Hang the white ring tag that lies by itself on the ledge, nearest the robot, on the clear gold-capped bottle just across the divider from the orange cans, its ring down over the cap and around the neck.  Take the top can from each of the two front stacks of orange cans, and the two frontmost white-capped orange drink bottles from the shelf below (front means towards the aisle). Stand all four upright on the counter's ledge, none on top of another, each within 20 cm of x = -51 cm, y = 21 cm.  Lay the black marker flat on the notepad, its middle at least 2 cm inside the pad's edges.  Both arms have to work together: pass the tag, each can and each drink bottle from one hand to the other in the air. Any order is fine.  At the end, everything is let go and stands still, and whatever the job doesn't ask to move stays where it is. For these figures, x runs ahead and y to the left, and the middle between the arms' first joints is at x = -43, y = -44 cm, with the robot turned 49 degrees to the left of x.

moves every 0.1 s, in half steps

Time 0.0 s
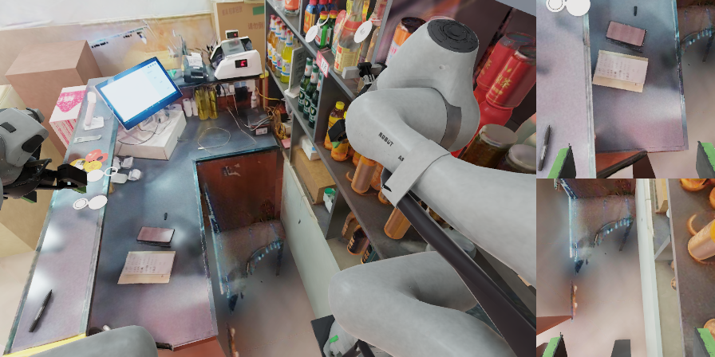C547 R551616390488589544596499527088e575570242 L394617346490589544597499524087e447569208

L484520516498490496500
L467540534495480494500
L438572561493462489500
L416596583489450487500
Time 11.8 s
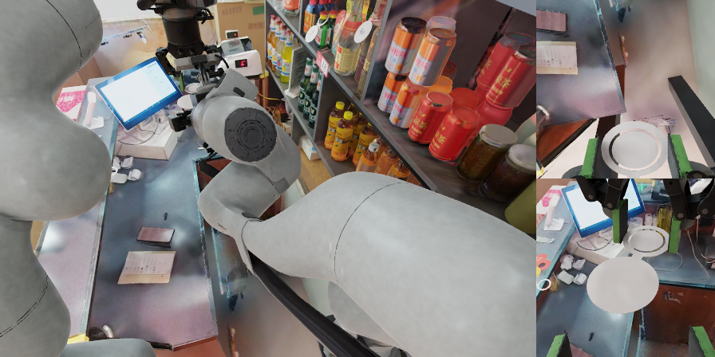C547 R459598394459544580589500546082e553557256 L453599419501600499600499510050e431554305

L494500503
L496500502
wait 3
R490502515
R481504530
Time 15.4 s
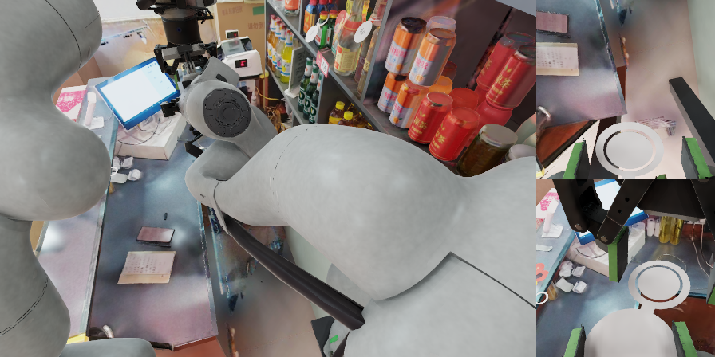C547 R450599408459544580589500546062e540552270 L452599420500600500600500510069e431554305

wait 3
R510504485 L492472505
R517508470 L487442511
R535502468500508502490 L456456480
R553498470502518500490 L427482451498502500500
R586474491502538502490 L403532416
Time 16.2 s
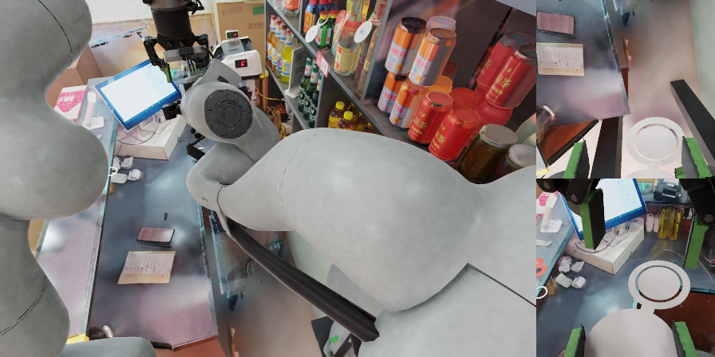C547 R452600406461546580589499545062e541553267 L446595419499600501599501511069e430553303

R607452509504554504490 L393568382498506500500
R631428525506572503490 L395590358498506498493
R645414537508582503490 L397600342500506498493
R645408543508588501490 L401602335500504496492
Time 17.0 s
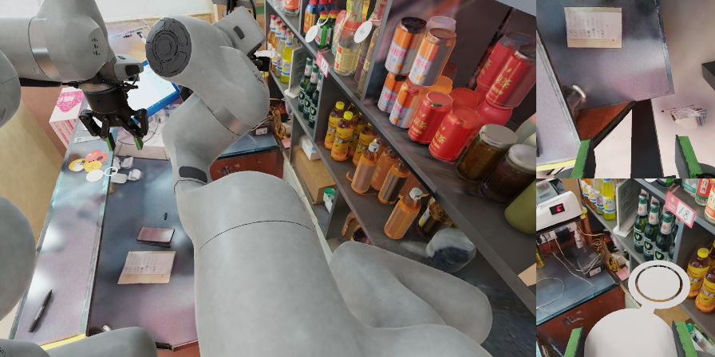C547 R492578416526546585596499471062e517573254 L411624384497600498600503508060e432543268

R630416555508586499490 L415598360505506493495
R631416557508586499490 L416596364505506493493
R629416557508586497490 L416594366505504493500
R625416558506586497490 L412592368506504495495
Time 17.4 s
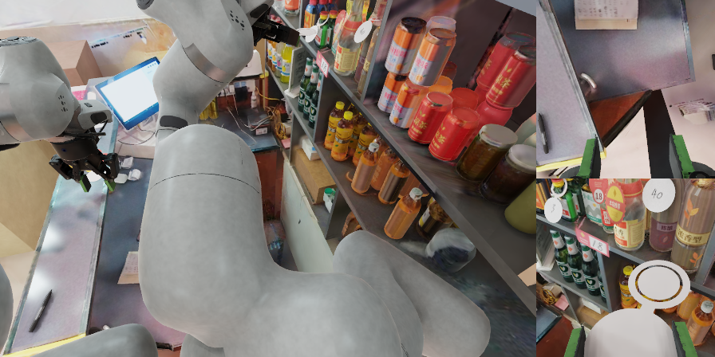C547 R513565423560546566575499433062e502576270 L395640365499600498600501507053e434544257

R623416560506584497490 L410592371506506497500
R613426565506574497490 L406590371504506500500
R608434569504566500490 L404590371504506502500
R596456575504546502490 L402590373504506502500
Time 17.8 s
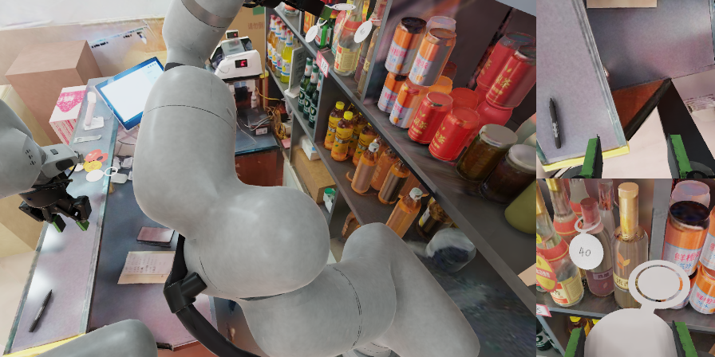C547 R532554430582543538543498410062e494576295 L380655346500600498600500506050e435544251

R588472575504528504490 L403590375504506502500
R569488567502514504490 L403590381504506502494
R552500553502506504490 L402592389502506502494
R526508536 L404594409502506500494
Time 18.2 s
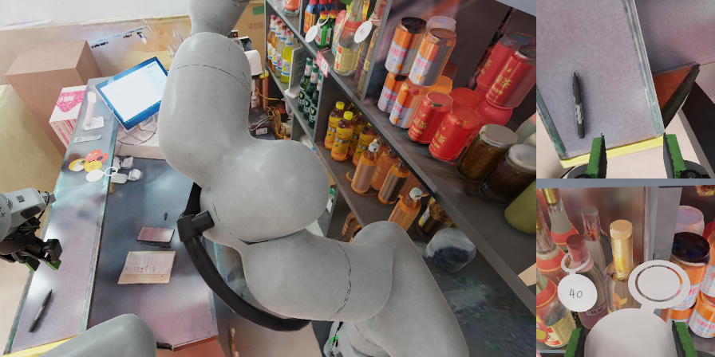C547 R544550438585543530534499406062e496574310 L365669328499600501600501505044e433544251

R507510525 L406600427500506500500
R498510520 L406604449496506500500
R496510519 L406608463494504501500
R500512518 L419592476494504499500
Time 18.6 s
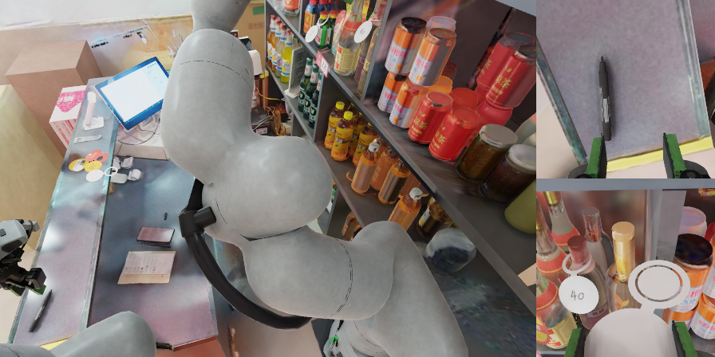C547 R544550439585543531534499406062e497573310 L353684320499600502600501504044e424543260

R502512518 L428574485494504499500
R502510516 L449544497
R504508516 L466520505
R506506516 L481504508
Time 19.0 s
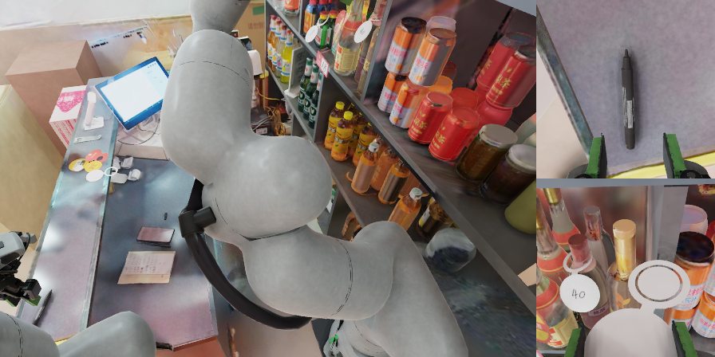C547 R544551439585543531534499406062e497573311 L347692317499600499600501503044e415544271

R506506516 L487496509
R506506516 L491494509
R504506516 L493494509
R503506514 L493494509
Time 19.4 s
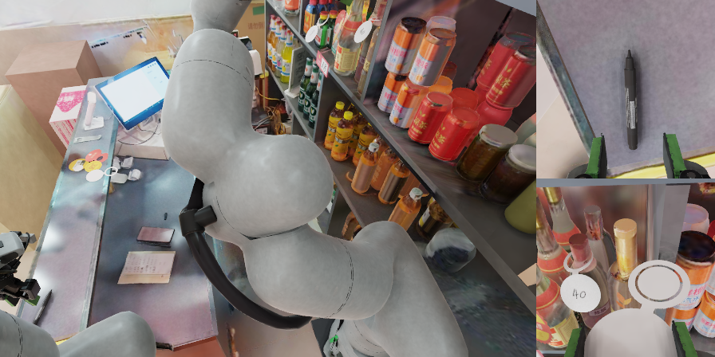C547 R544551439585544531534499406062e497573311 L346692317499600499600501502044e415544271

R503504512 L493494509
R503502510 L493494509
R501500508 L493494509
R501500508 L495496507
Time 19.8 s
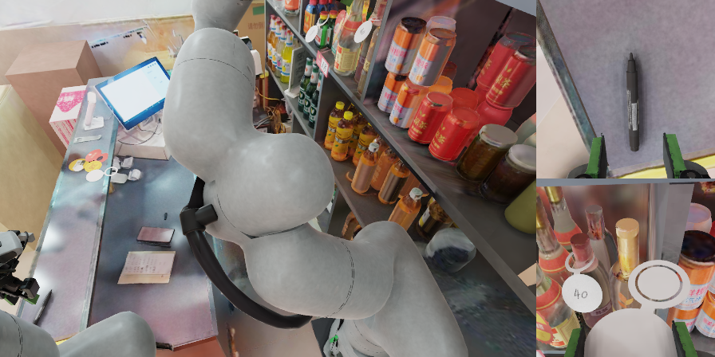C547 R544551440584544531535500406062e497573311 L346691318499600500600501502044e415544271

R501502506 L496498504
R501502506
R500500504
R502500504
R502500504
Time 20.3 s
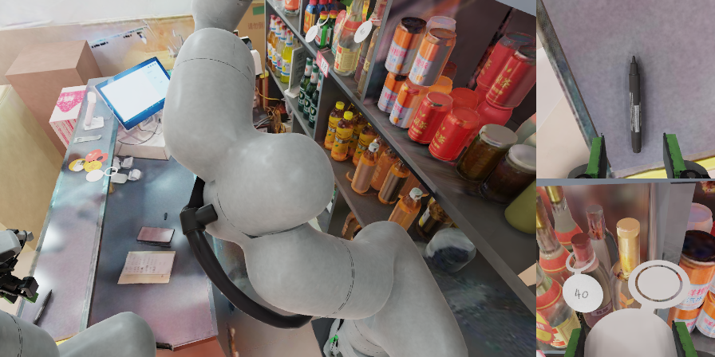C547 R544551440584544531535500406062e497573311 L345691319499600501600501502044e415545271

R502500504
R502500504
R500500504
R502500504
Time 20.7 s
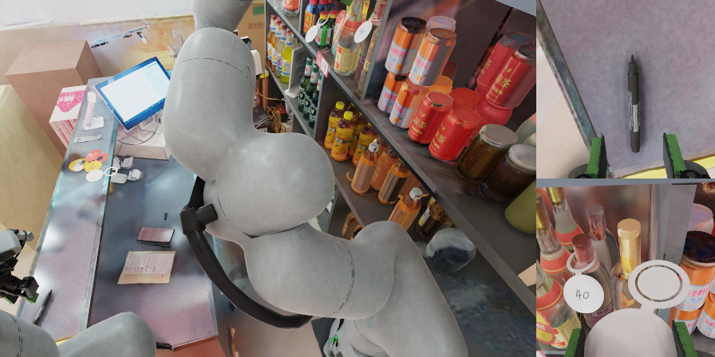C547 R544551440584544531535500406062e497573311 L345691319500600500600500502044e415545271

hold
hold
hold
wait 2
R518504520 L502524496
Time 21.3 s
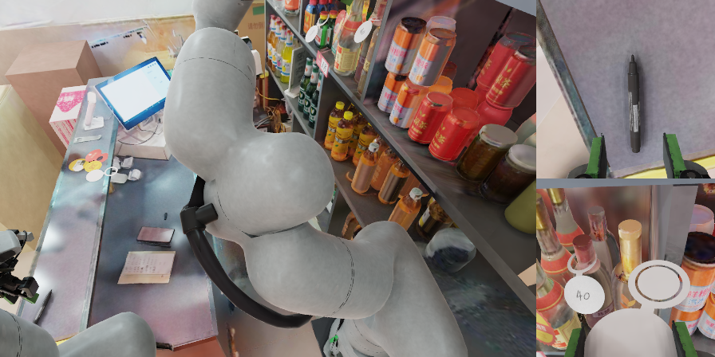C547 R544551441584543531535500406062e497573312 L345691319500600500600500502044e414545272

R538506540 L503548494
R560506556 L503566492
R575504561 L501576492
R580500554 L503574492
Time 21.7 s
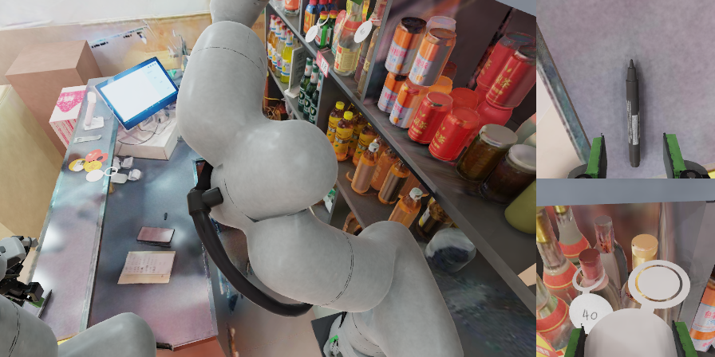C547 R553553448585543531534500406062e499572317 L346699318501600500600499503044e410547278

R579496544 L504568496
R566494533 L502558500
R555494524 L500550502
R532496515496496500490 L498532502
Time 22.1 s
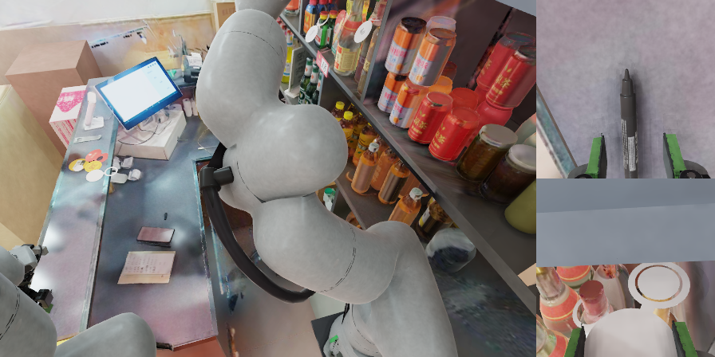C547 R565552454585543531533502406062e502570322 L347708317501600499600499502044e406550287

R513498507494496499490 L494518501
R500498500494496499490 L494506501
R494498499494496499490 L494498501
R494498499496498498490 L496498500
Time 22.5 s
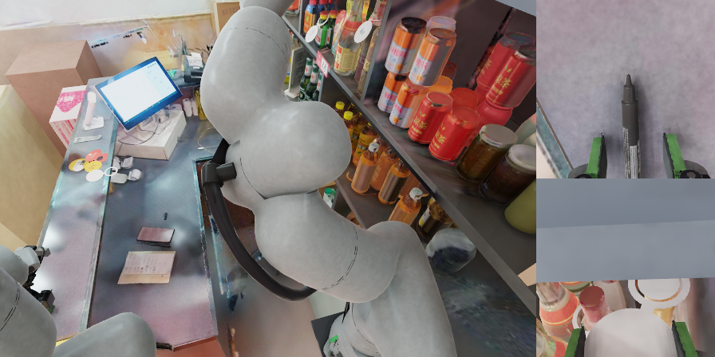C547 R566553455584544531534502406062e503570323 L346709317501600499600499502044e404551289

R496496498
R496496498
R496496496
R496496496
R496496496
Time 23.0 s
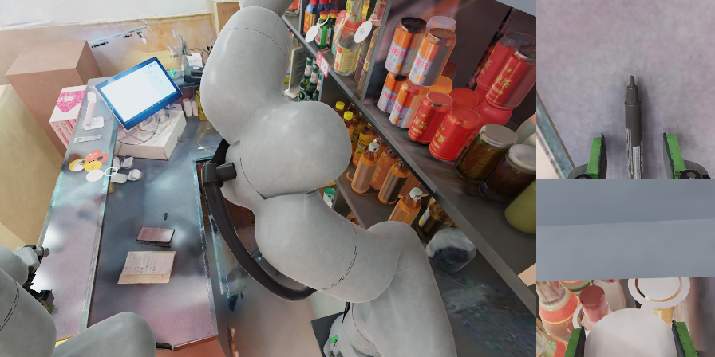C547 R566553455584544531534502406062e503570323 L346709318500600499600500502044e404551289

R496496496
R496496496 L504498498
R496496496 L506500497
R498498496 L506500497
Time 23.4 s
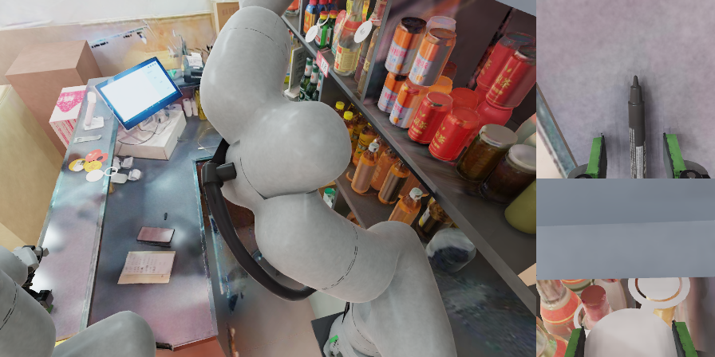C547 R566552455584544532535501406062e503570323 L345709318500600500600500502044e404551289

R498498496 L506500497
R500500496 L506500497
R500500496 L506500497
R500500496 L506498497
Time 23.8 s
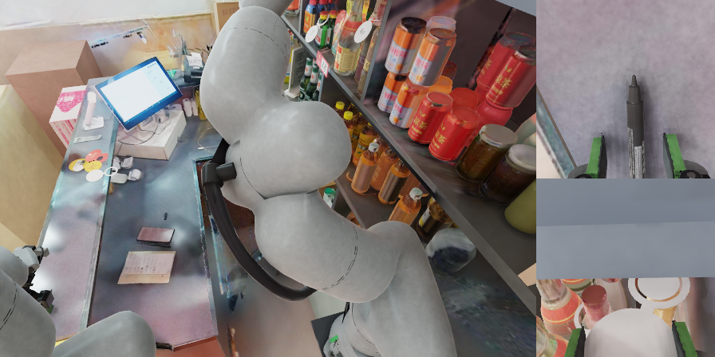C547 R566552455584543532535501406062e503570323 L346709318500600500600500502044e404551289

R500500496 L504498498
R500500496
R500500496
R500500496
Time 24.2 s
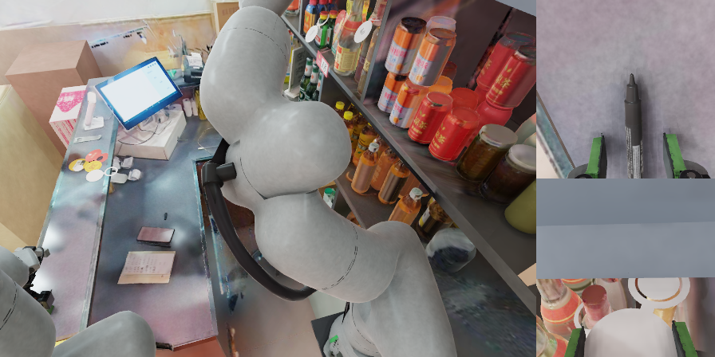C547 R565552455584543532535500406062e503570323 L346709317500600500600500502044e404551289

R500500496
R500500496
R502500496
hold
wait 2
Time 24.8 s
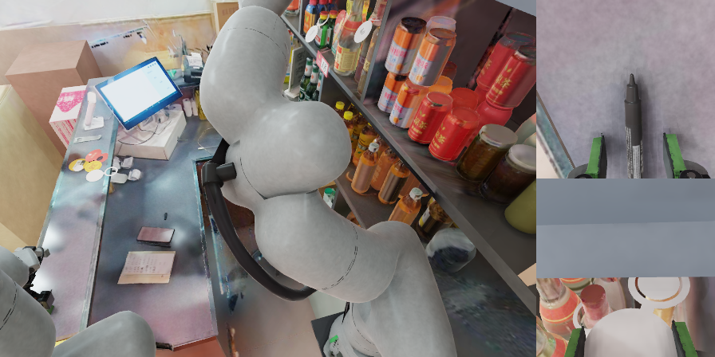C547 R565552455584544531535500406062e503570323 L346709317500600500600500502044e404551289

R502510498 L502496500500500500460
R502522496 L502496500500500500460
R502532496 L502496500500500500460
R502544496 L502496500500500500473
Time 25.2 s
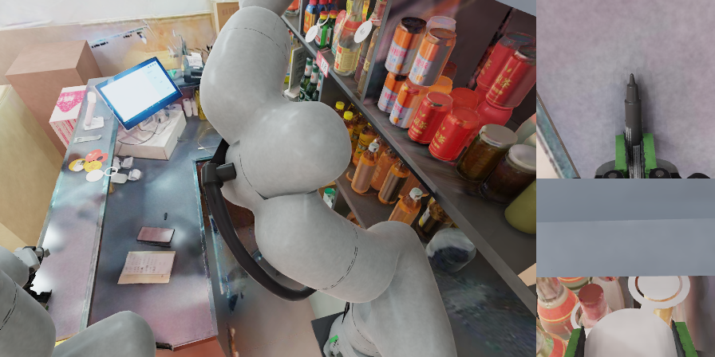C547 R566553454584544531535500406062e503570323 L346709317500600500600500502012e404551289

R500562496 L500496500500500500488
R498574498 L500496500500500500488
R498584502 L500498500500500500488
R498590502506500497490
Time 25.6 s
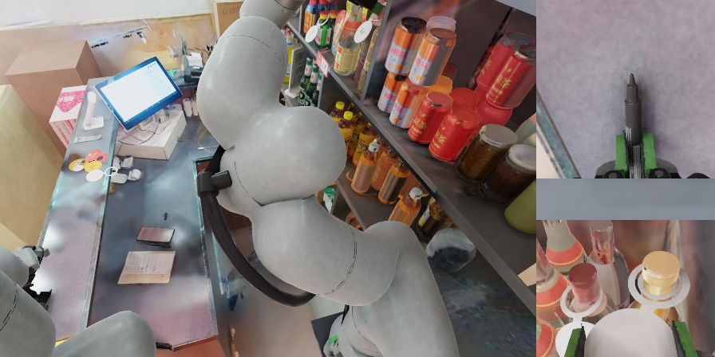C547 R566562454584545530535497406062e501571321 L346709317500600500600500502011e404551288

R500584502508500497490
R500578500508500499490
R500554500508500499490
R498536500508500501490
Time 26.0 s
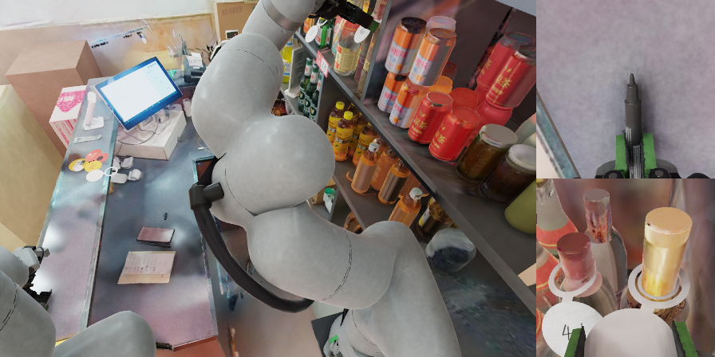C547 R566571454585544529534496406062e499573319 L346709317500600500600500502011e404551288

R496520502510498501514 L500484500
R496516504510498501510 L500468500
R496514502510498501510 L502460500
R496514500508500501500 L506458499
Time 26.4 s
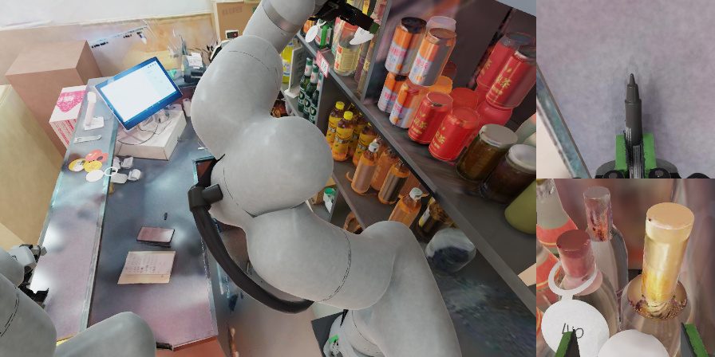C547 R566571454585544530535496406073e498574318 L345706317499600500600501502011e406549285

R469510491508500501500 L533452509
R440504480508500501500 L560448516
R409502457508492501500 L588454557498498504490
R391500435508484501500 L606460594501498508490
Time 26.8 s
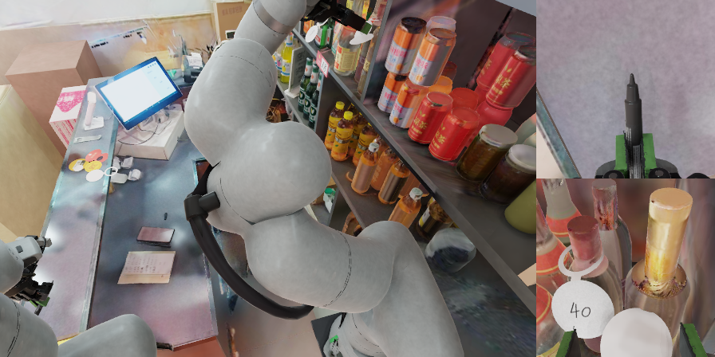C547 R558571452584544533538497408072e497574313 L352700322498600500600502502011e412546279

R418510410510462501505 L610478631499498514490
R458524390510444501505 L604494654498500518490
R498540380508428499508 L593506665498500520490
R525554371508422501500 L582516672498500522490
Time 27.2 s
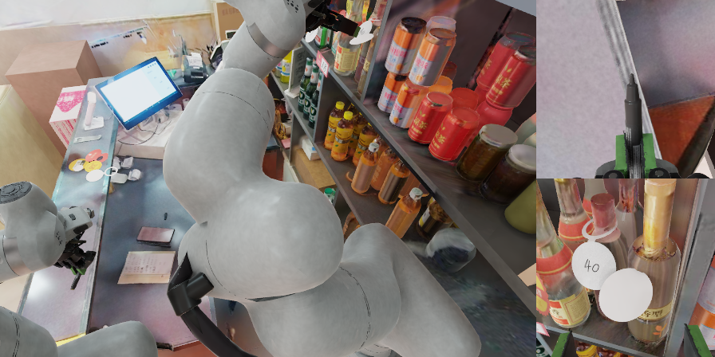C547 R549569439572541556562498421079e498573288 L371696343490599501599510502011e418545280

R531562370506418501507 L571524678496500523490
R527564371506418501500 L565532682496500524490
R523560375508420499506 L563550682494500523490
R519556377508422499500 L563566680492500523490
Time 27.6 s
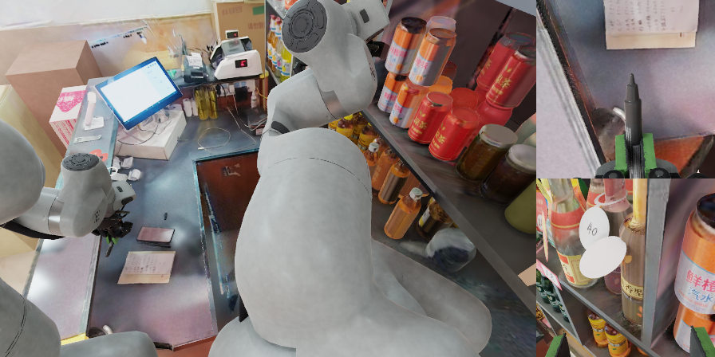C547 R555574422543540581588498453085e517571258 L384696368479598503598521501011e420549292

R535548388508436501500 L548614652492498521490
R548542401506452501500 L535656625494498519490
R564532417506470501500 L512698581493498513490
R573522430506484499500 L495724551495500509490
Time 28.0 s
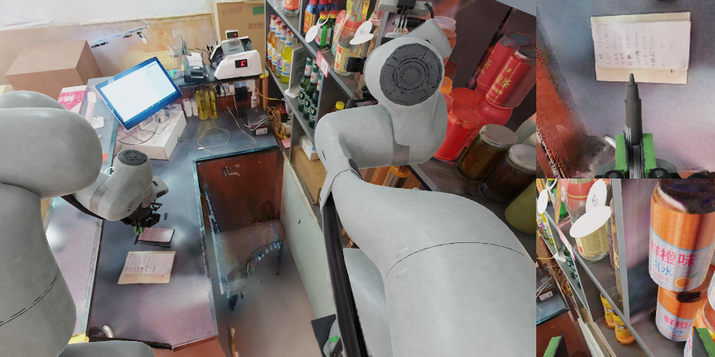C547 R565578409522540589597500476087e540574240 L393713383473596501596527501011e422560314

R579516444506492499500 L485734532497500506490
R581514451 L482736524
R571514467 L488718523
R562516478 L493702525
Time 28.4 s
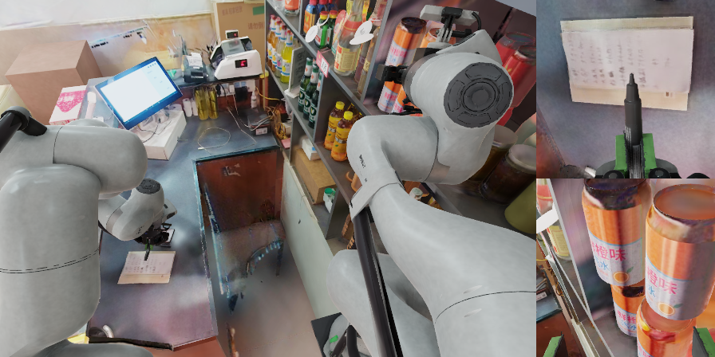C547 R579578402520538590597501477087e545579235 L392743384473596499596527502011e424581333

R553516490 L495662525
R550514499 L496628523
R545512505 L494584519
R541512512 L496550517
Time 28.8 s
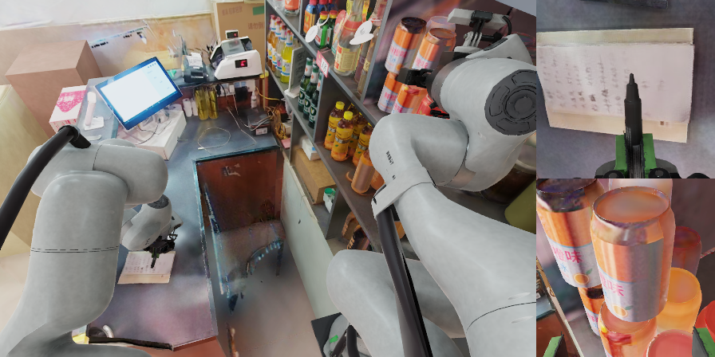C547 R589579400520538590597501478087e547579234 L392759386472596499596528501011e425597341

R522512516 L495530511
R506512519 L497522506
R492508521 L498522502
R488506519 L502524500
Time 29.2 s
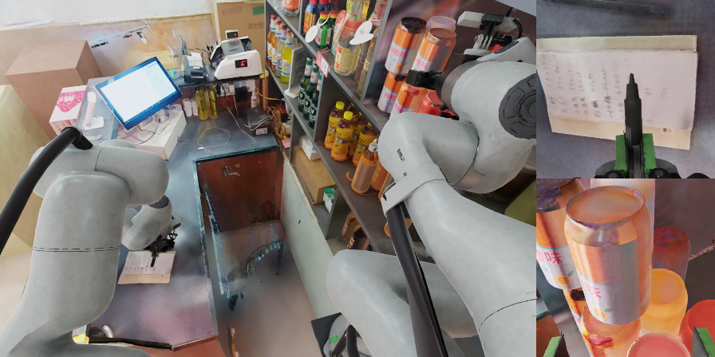C547 R593579400520538590597501477087e548578235 L391759387471596500596529501011e425598342

R486504518 L502524500
R486504518 L502524500
R486504518 L502524500
R486504518 L500524498
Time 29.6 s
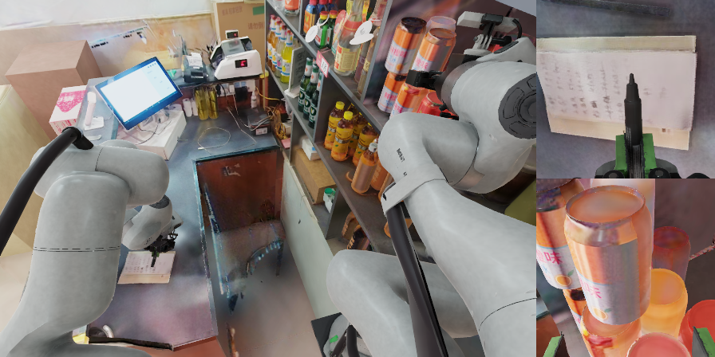C547 R593580400520538590597501477087e548577235 L391760387471596500596529501011e426598342

R486504518 L500524498
R486504518 L500522500
R488506515 L500518500
R491506511 L498514502
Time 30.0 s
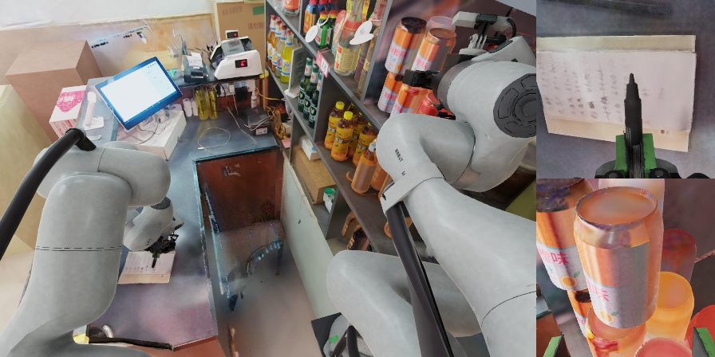C547 R591580402519537591598500479087e549576236 L391761387471596500596529501011e426599342

R497502506 L498512500
R498500502 L498512500
L500512500
L500512500
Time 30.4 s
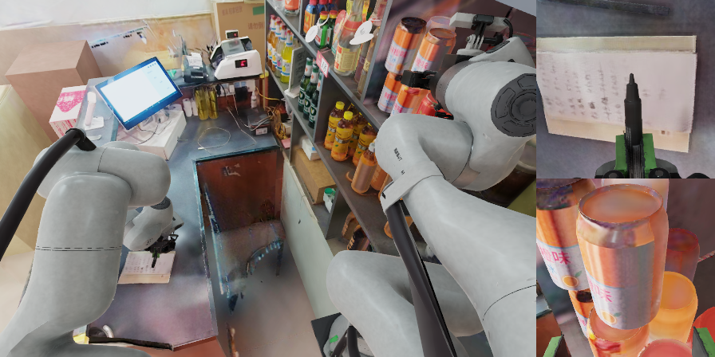C547 R591580403519538591598499479087e550575236 L391761387471596500596529501011e426599342

L500512500
L500512500
L498510500
L498506500
